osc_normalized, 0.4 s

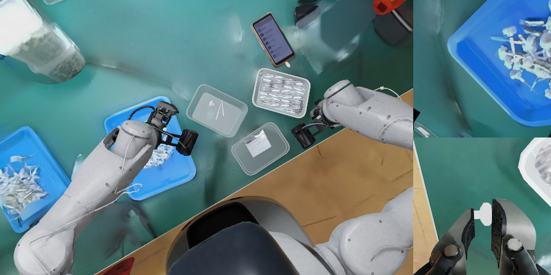R 258 -437 64, -1 0 -100, 99 11 -1, 14. L 454 -4 116, 16 -33 -93, -58 73 -36, 120. Camera 260 -40 1360, 8 -5 -100, -48 -88 0

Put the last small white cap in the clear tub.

[0.147, 0.267, 0.067, -0.005, 0.006, -0.008, 1.00, -0.005, 0.317, 0.014, -0.003, 0.001, -0.004, -1.00]
